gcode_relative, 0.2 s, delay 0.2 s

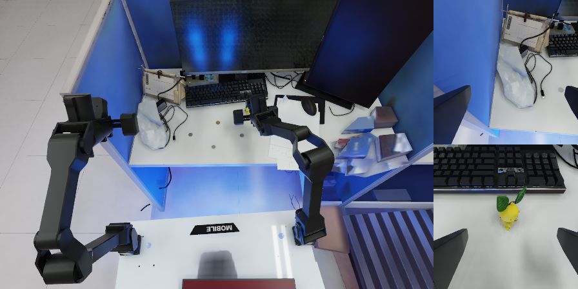R 521 -184 83, 79 4 -62, 7 -100 1, 86. L 326 303 324, 77 1 -64, 1 -100 0, 86. Camera -129 -12 906, 51 -1 -86, -5 -100 -2

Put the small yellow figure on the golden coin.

T1 G91 G1 X17.4 Y2.0 Z-12.9
